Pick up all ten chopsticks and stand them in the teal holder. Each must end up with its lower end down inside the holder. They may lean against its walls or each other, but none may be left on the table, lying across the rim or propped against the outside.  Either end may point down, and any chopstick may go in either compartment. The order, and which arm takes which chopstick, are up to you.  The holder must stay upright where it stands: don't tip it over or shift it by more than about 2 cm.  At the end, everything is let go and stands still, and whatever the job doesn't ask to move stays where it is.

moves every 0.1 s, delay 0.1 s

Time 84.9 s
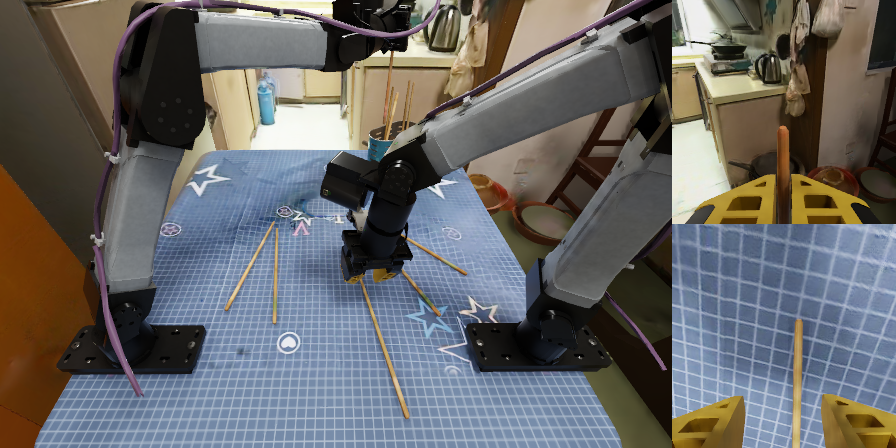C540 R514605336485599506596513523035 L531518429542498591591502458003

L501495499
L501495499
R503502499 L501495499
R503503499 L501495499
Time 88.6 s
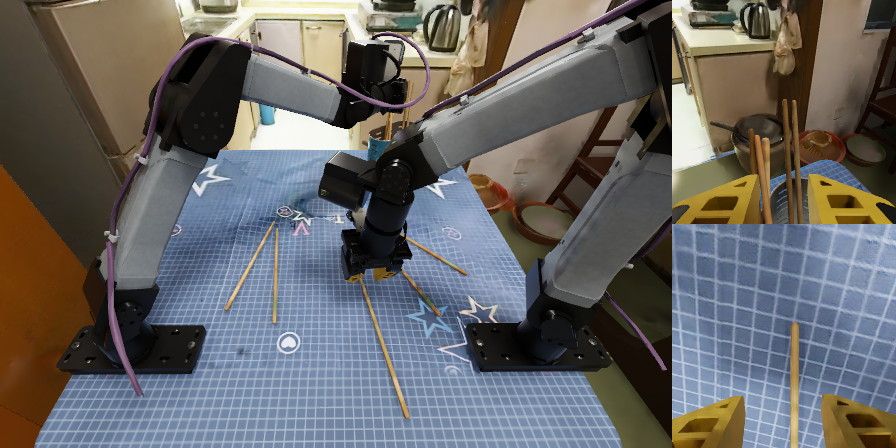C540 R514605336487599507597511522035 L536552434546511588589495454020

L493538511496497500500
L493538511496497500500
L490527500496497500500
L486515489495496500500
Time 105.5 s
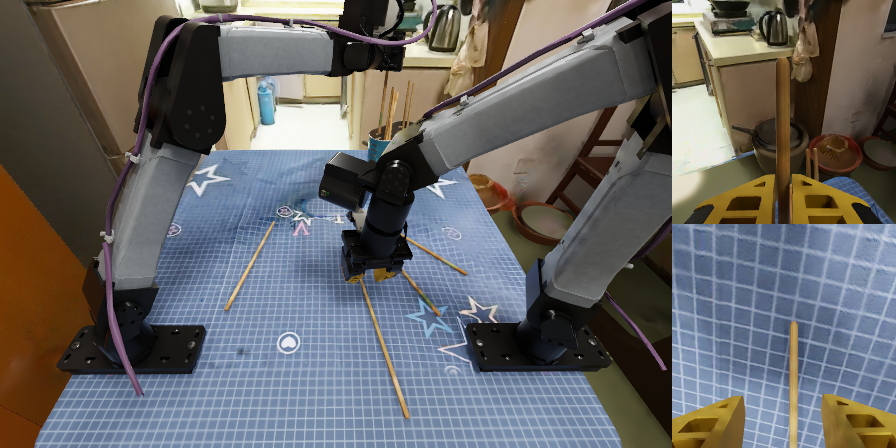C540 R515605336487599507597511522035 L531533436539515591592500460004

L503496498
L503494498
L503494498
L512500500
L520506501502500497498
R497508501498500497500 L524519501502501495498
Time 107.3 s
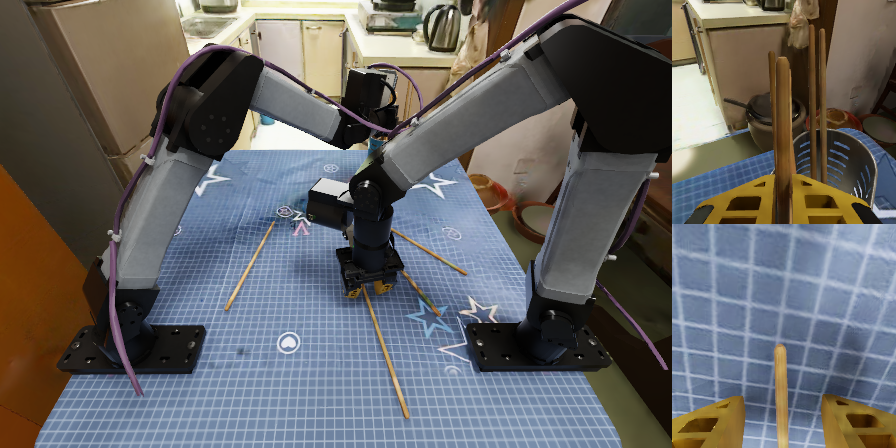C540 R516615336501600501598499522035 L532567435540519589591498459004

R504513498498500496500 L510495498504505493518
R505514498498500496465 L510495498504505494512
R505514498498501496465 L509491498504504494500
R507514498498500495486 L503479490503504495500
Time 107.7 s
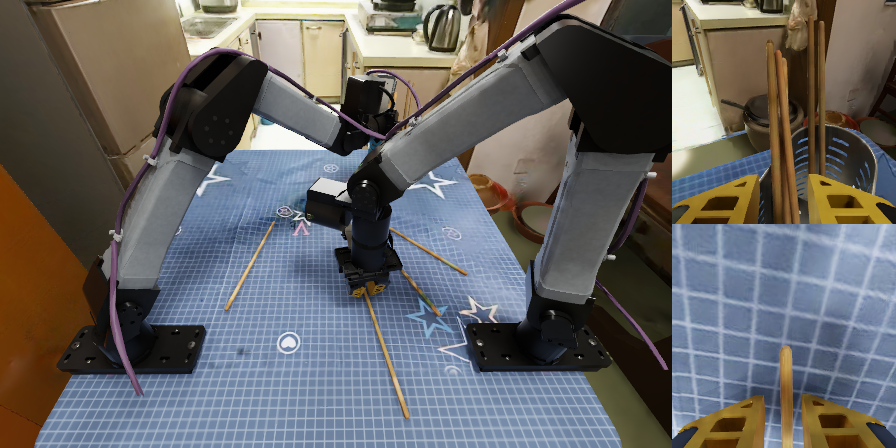C540 R515615336501600500598499522009 L533569434541518589591497459020

R508512498498500495500 L496467481501504495500
R508511498498500496500 L497465482502504495500
R508511498498500496500 L489459481499503495500
R507510498499500496498 L481461481495503496500
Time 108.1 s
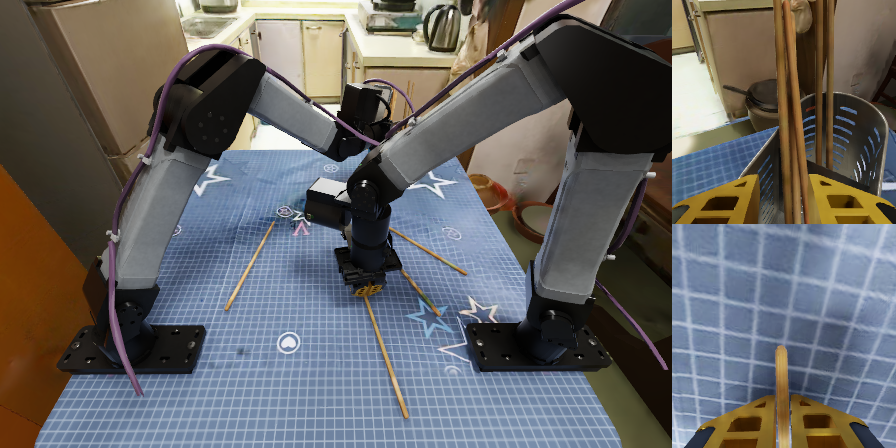C540 R515615336501600500598499522003 L530574431540524588591498459020

R507510497499500496498 L478473481492503499500
R509495501500500497498 L476482482489502500500
R511481505502501497498 L476489483488502500500
R512467508504500498498 L475495479486502501500
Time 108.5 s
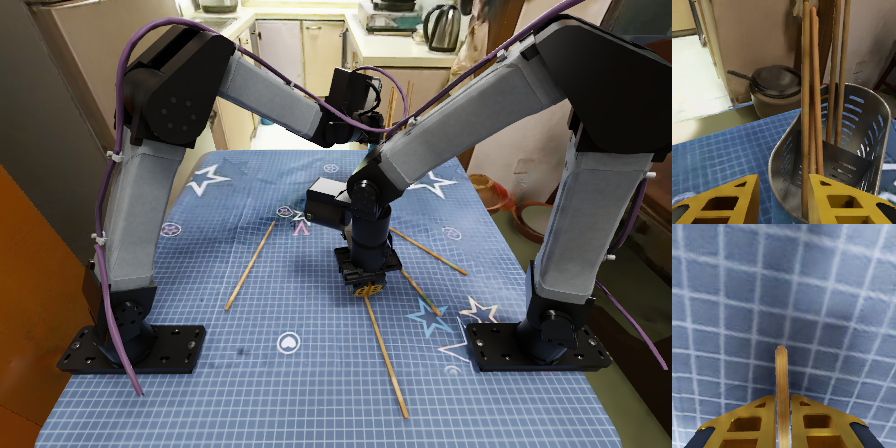C540 R515615336501600500597499522003 L522572427538534586592497461020

R512456518507501499498 L473497476485502501516
R507450529511502502498 L472496475485502501516
R506455532511502502498 L475494476486502500509
R509460534512501500498 L476495476486502500500
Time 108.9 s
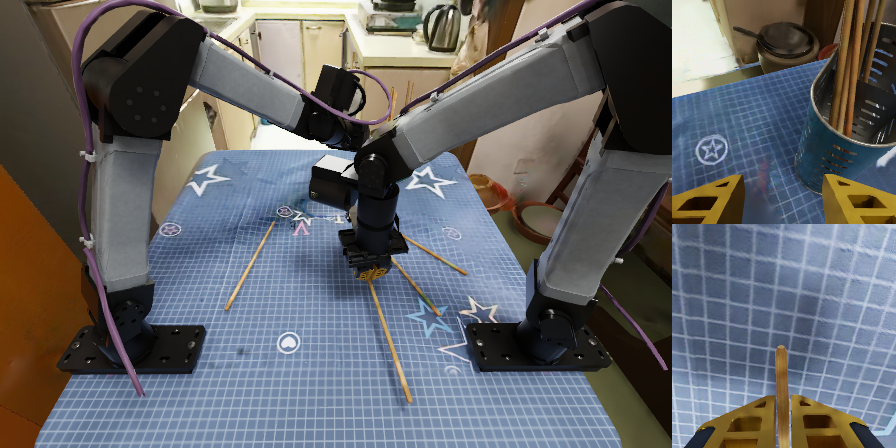C540 R516604341499600506598500520003 L510578420533553578593496464036

R509461536513501500498 L476498474486502500500
R508460538514502501498 L476500473486502500500
R507458541516502502498 L475501472485502500500
R506457542517502503498 L475500472485501500500
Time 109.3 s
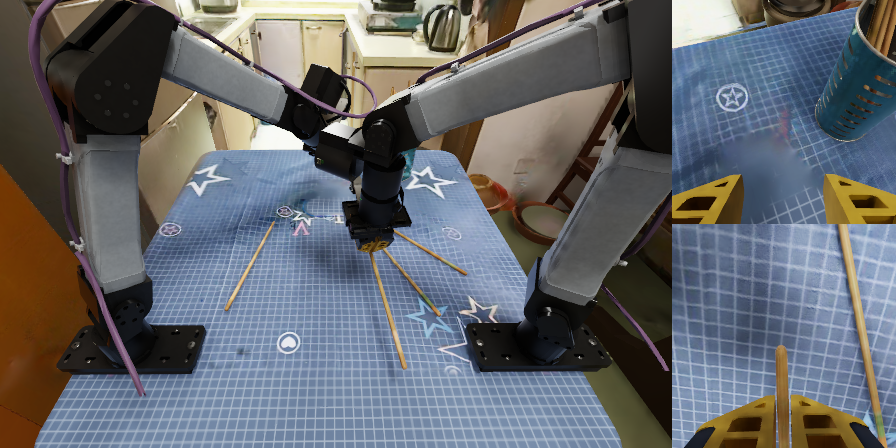C540 R517597349497599514598500517003 L502583414529565570594495466037

R506458542517502503498 L476500472485501500500
R504457543518503503498 L477500471485501500500
R502456544519503504498 L477501471485501501500
R501455545519503505498 L477501470485500501500
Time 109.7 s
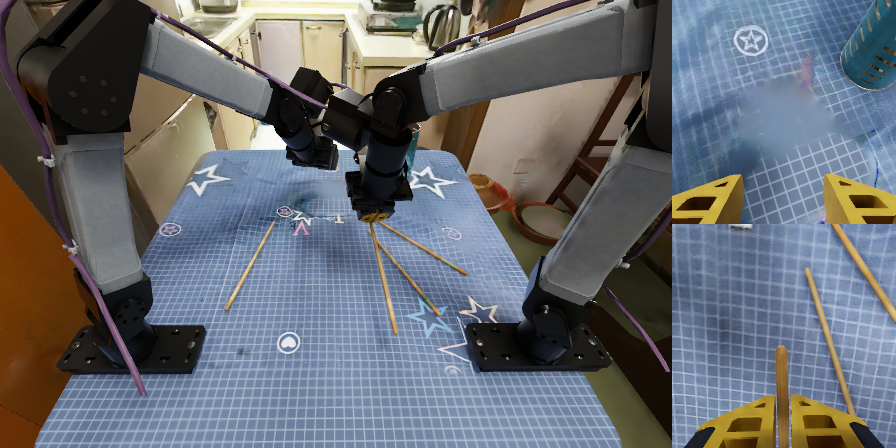C540 R517588360495596527599502514003 L493588407524577559595494468037

R501461537517503505498 L484497476489501499500
R500459538517503506498 L484497475489501499500
R497456541519503507498 L483498474488500499500
R495450547522504509498 L479499472487500500500
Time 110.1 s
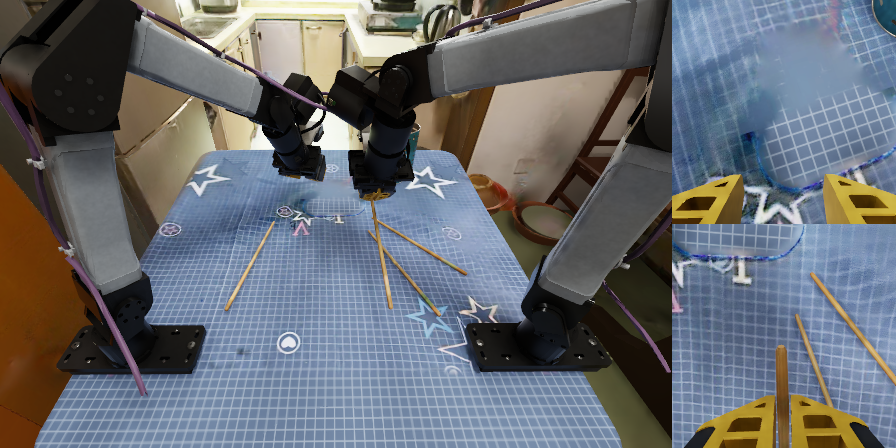C540 R518582369494593536599502512003 L486593400519585548596495471037

R495454542520504508498 L484496476489500499500
R495456544520504507498 L484497474489500500500
R496456548520505506498 L483497473488500500500
R495457552521505506498 L480499471487500501500
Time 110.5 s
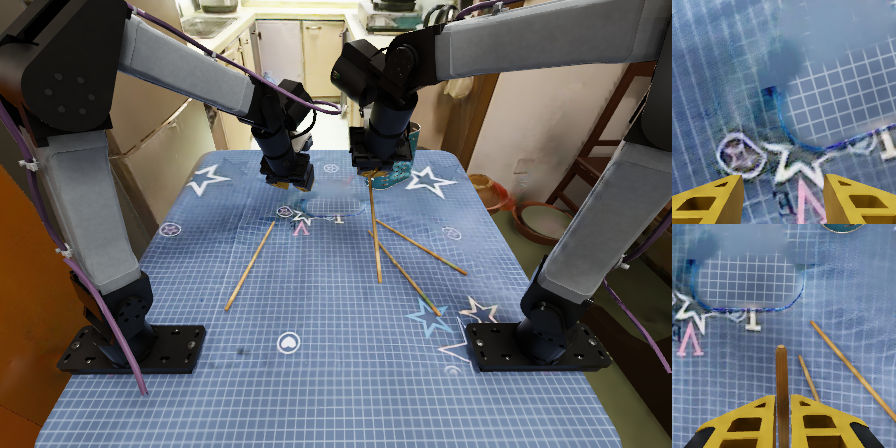C540 R517573379490587548599506509003 L478597393514592537596496474037

R496457554521506505498 L480499472487500501500
R498459553521506504498 L482498472487501501500
R499459551520506504498 L486497473488501500500
R501454550521506505498 L488497475489502499500
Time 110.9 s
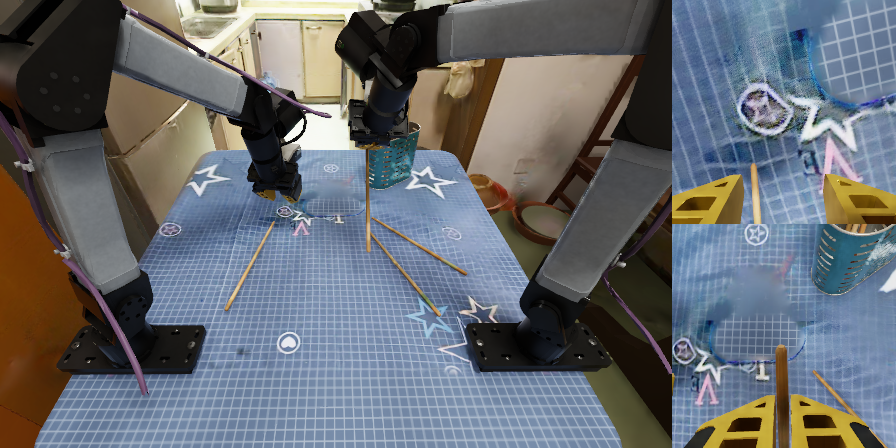C540 R516565392489579560599509506003 L471600387509596525597497477037

R502451550522506505498 L489497477490502499500
R502449550522506505498 L490497478490502499500
R501458539518505504498 L495494483493503499500
R502457538518506504498 L495496483493503499500
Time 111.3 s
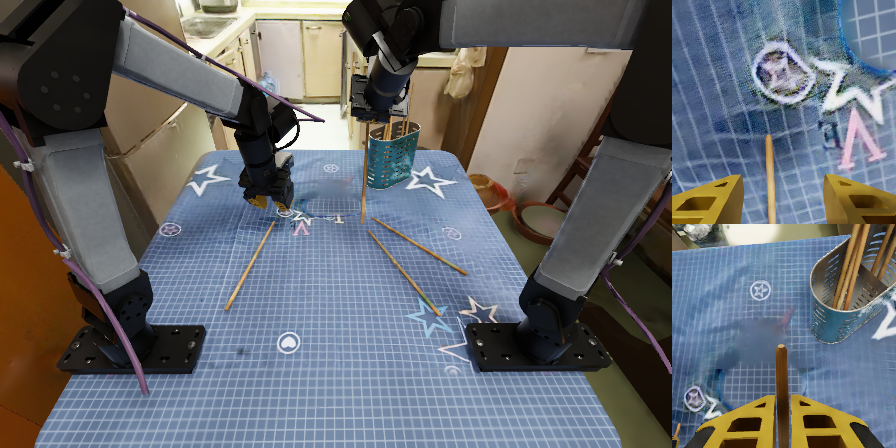C540 R517557401489571569599512504003 L468602383507598517598497479037

R504455539519506504498 L494500481492503500500
R506450545521507505498 L492504479490502500500
R509446548522507505498 L493506480489502501500
R509444548522507504498 L494508481489503501500
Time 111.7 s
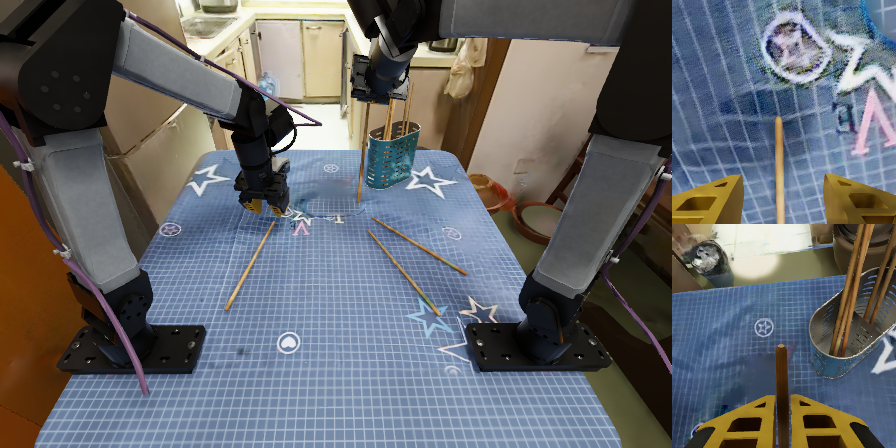C540 R518548411490562578599514501003 L465604380504599512598498480037

R509443547523507504498 L495512482489503501500
R511443545523507503498 L497512485490503500500
R514444544523508503498 L498510487492502499500
R516443543523508503498 L500506490494502498500
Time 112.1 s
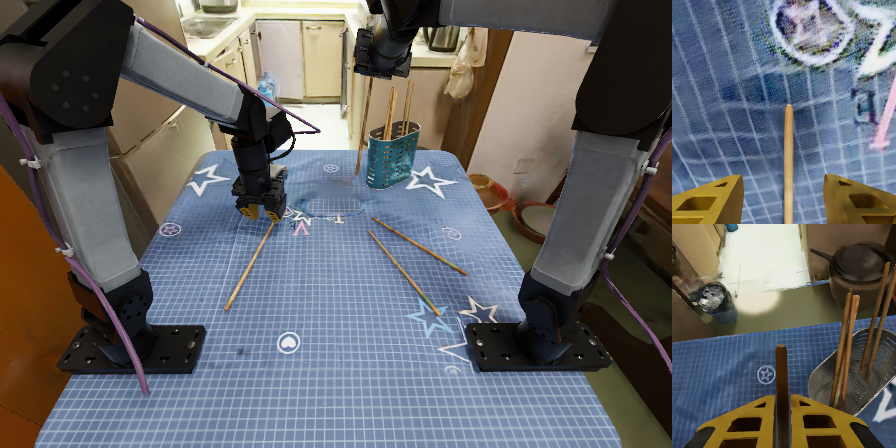C540 R520538422493550586599515499003 L463607378502600507598499481037

R519444543522508501498 L503505495497503497500
R521445543522509500498 L507505500499503496500
R523447542522509500498 L509505504501503495500
R526450539521509498498 L510499506503503495500
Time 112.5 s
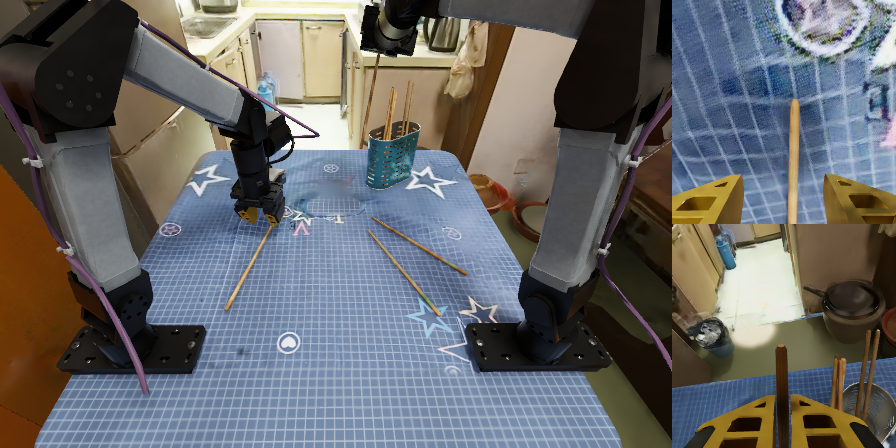C540 R524529433498539592599515496003 L463608377502600505598499481037

R530451537521509497498 L511492508505502494500
R533449536521509497498 L511487509506502495500
R538452534520510495498 L510487507505502495500
R540456531519511494498 L509488505504502495500
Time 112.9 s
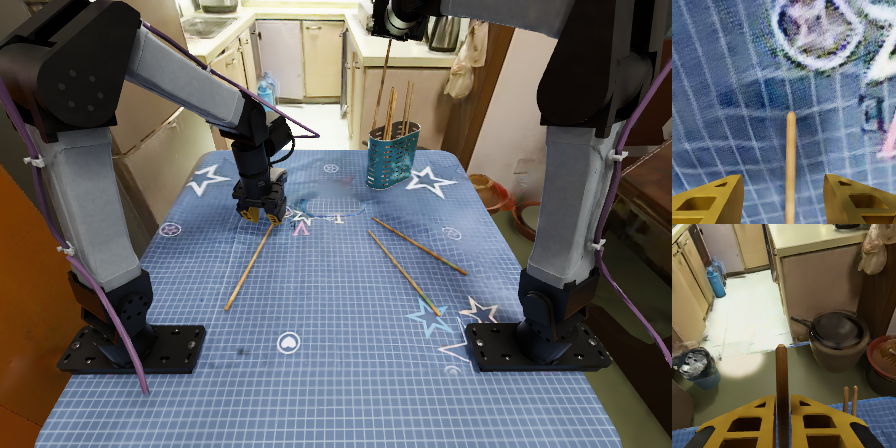C540 R532523443505529596599511492003 L464609379503600507598499481037

R535462525517510494498 L509488505504502495500
R530473520513508494498 L509488505504502495500
R524481516511507495498 L509488505504502495500
R522485513509506496498 L509488504504502495500
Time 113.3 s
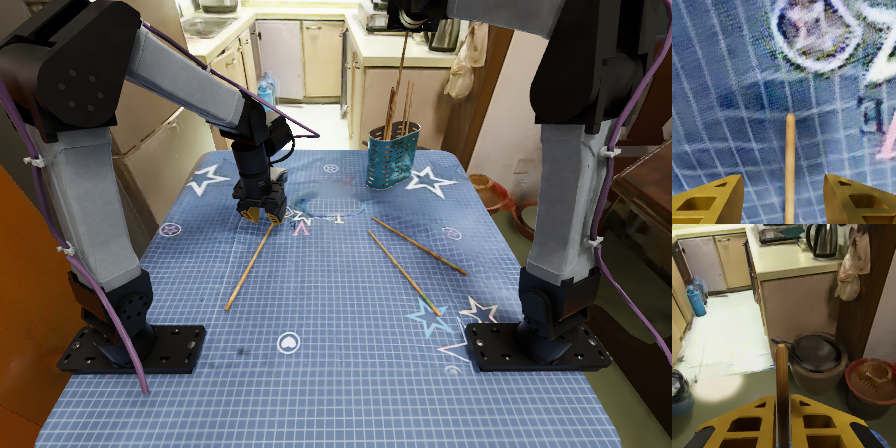C540 R541520450513521597599504486003 L464608379503600508598499481037

R520489512508506497498 L509488504503502496500
R517494510506505497498 L508488504503502496500
R515494507507505498498 L508489503503502496500
R514493505507505499498 L508489503503502496500
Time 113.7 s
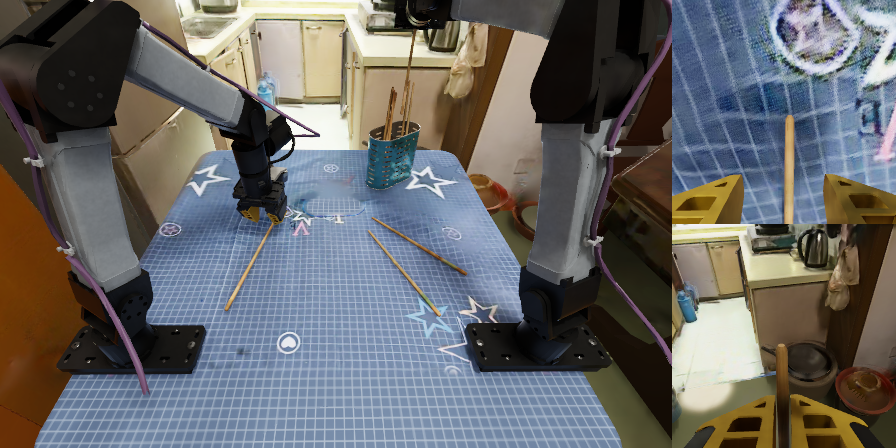C540 R545519452516518597599501483003 L464608379503600508598498481037

R513490504507505499498 L508488503503502496500
R511486501506503500498 L508489503503502496500
R508485499505502501498 L508489503503502496500
R505487497503501501498 L508489503503502496500
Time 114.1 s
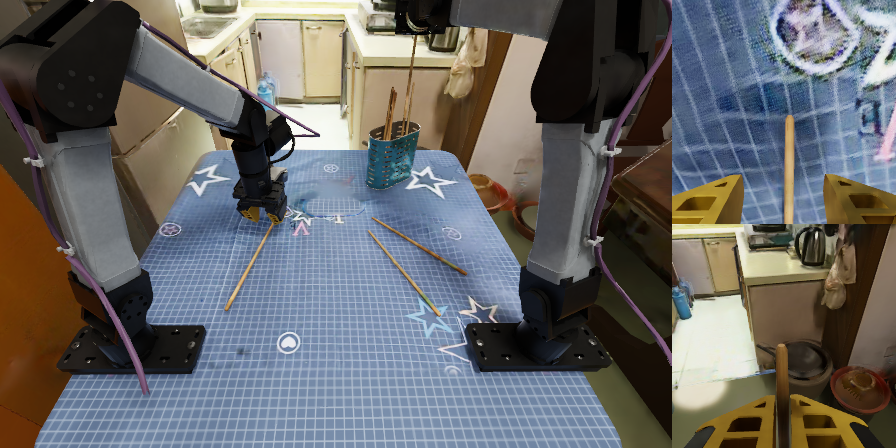C540 R546521452517519597598499483003 L464608379503600508598498481037

R505488497503501501498 L508489503503502496500
R505487497503501501498 L508489503503502496500
R505486498504501501498 L507490503502502496500
R505485498504501501498 L506493503502502497500
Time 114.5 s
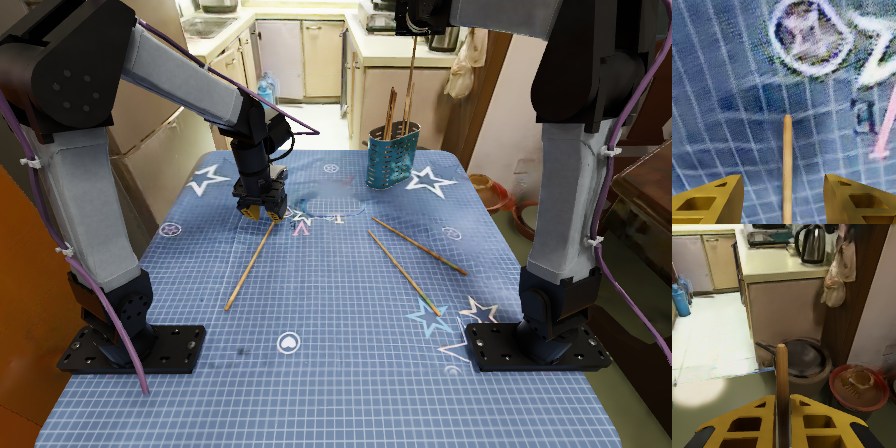C540 R546522452517520597598498483003 L464607380504599510598497481037

R505484498504501501498 L504496502
R505484498505501501498 L504497502
R505484498505501502498 L503497502
R505483498505501502498 L503497502
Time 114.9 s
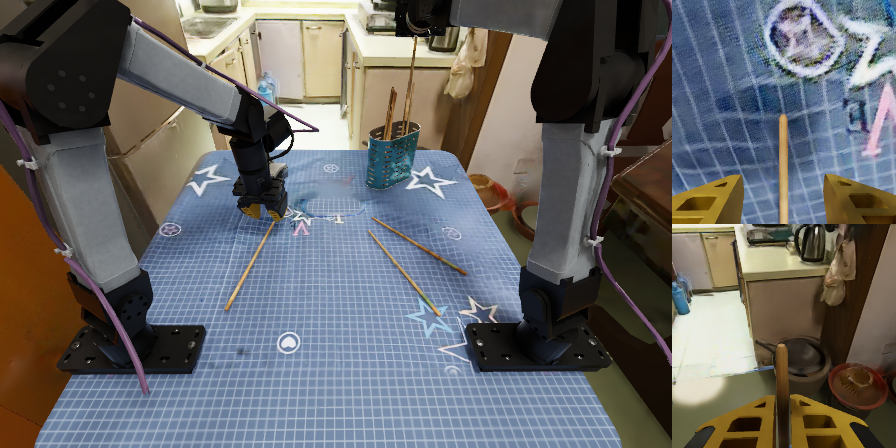C540 R546522452517520596598498483003 L465606380506599510598496480037

R504483498505501502498 L503497502
R505483498505501502498 L503497502
R505483498505501502498 L503497502
R505483498505501502498 L503497502
R505483498505501502498 L502498502
R505483498505501501498 L502498502
R504483498505501501498 L502498502
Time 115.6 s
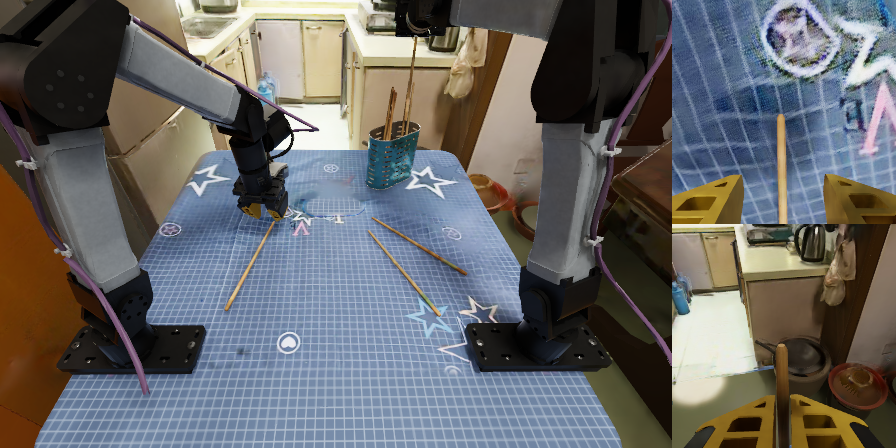C540 R546522452517520596598498483003 L465606380506599510598496479037

R504483498505501502498 L502499502
R504483498505501502498 L502499502
R504483498505501502498 L502498502
R504484498505501501498 L501499502
R504484498505501501498 L501499502
R504484498505501502498 L501499502
R504484498505501502498 L501498502
R504484498505501502498 L501499502
R504484498505501501498 L501499502
R504495504506500502498 L501499502
R504507510506500502498 L501499502
R504509504508500502498 L501499502
R503507496509500503498 L501499502
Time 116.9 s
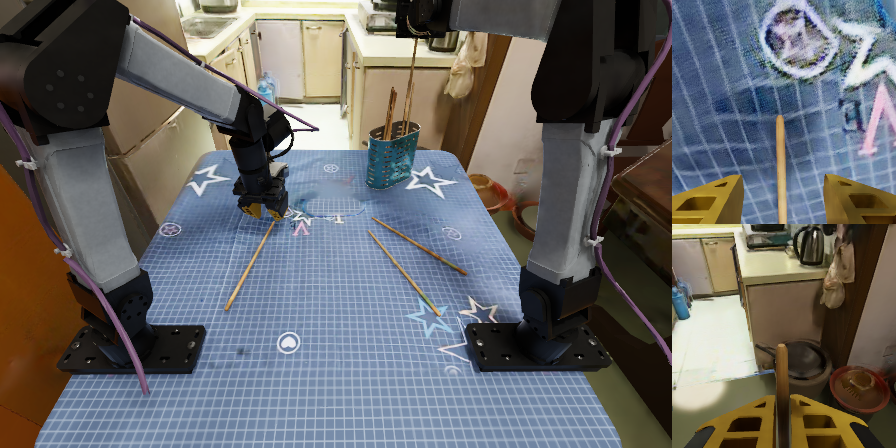C540 R547524453518518597598499482003 L465606380507599511598496479037

R498510492509499503498 L501499502
R497506490510500503498
R496508490510500503498
R497514491510501503498
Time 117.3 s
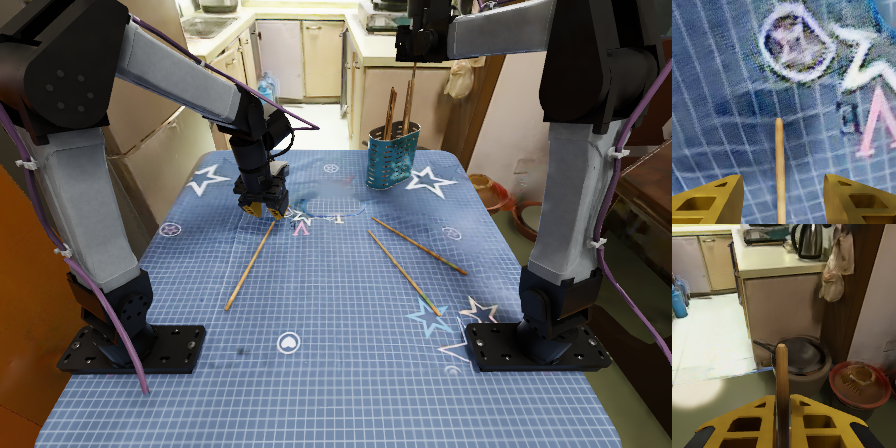C540 R548534452518517597598500481003 L465605380507599511598496479037

R495522493508501502498
R495525496506501502498
R495526498506501502498
R496517500505501501498
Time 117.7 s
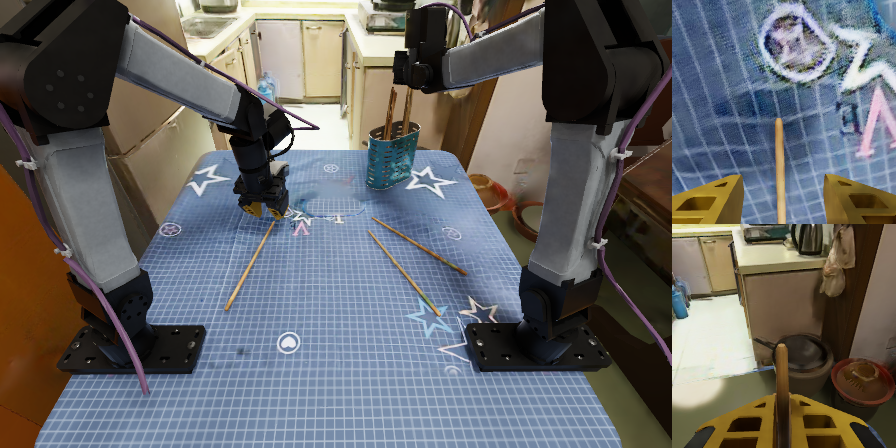C540 R548545449518515597598501481003 L465605380507599511598496479037

R495528500503501501498
R494538501501501500498
R494539501
R494538501
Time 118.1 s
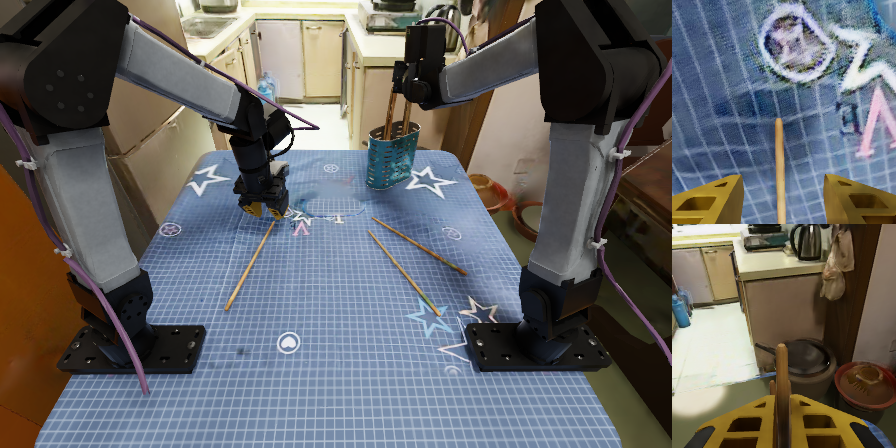C540 R548550449519512597598502481003 L465605380507599511598496479037

R495529500
R495519500502501500518
R495517500501501500518
R495516501500501500513
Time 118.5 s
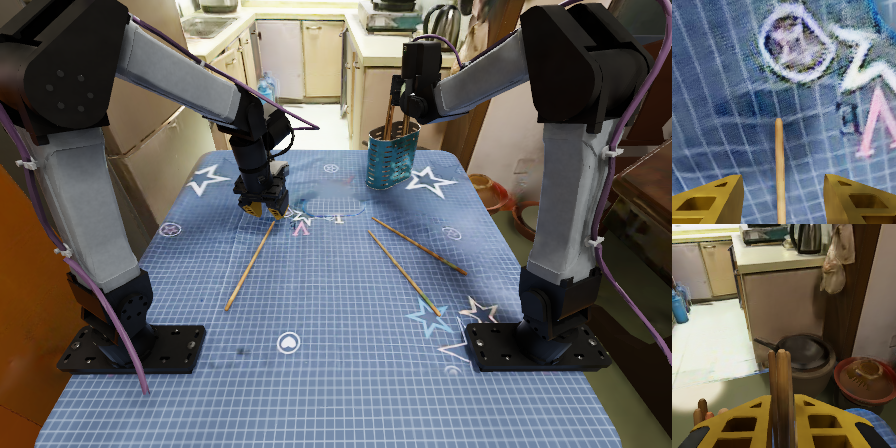C540 R547555449519512597598502481013 L465605380507599511598496479037

R496516500
R496517500
R496518500
R496518500
